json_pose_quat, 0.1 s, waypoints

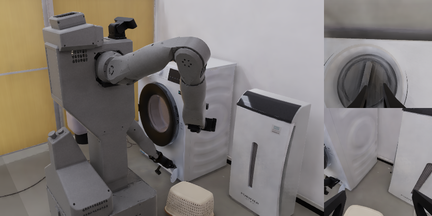R 406 -365 664, 82 46 -35, 49 -87 0, 85. L 578 133 101, 73 -7 -68, 6 100 -4, 20. Camera -671 -1415 1294, 56 75 -34, 80 -60 0
{"right": {"position": [0.406, -0.365, 0.664], "rotation": [0.144, -0.793, -0.208, -0.554], "gripper": 0.085}, "left": {"position": [0.578, 0.133, 0.101], "rotation": [0.400, 0.019, 0.916, -0.033], "gripper": 0.020}}

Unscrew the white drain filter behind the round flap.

{"right": {"rotation": [0.140, -0.794, -0.210, -0.553]}, "left": {"position": [0.568, 0.121, 0.096], "rotation": [0.397, 0.031, 0.916, -0.041], "gripper": 0.021}}
